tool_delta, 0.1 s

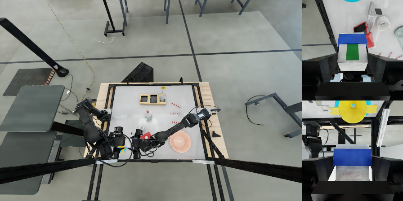R -174 825 48, -92 40 3, -3 0 -100, 62. L -204 784 49, 49 87 -2, 4 0 100, 56. Camera 1026, -2 91 42, 100 3 0

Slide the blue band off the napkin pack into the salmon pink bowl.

R503500501500501500460 L495500491500500501459
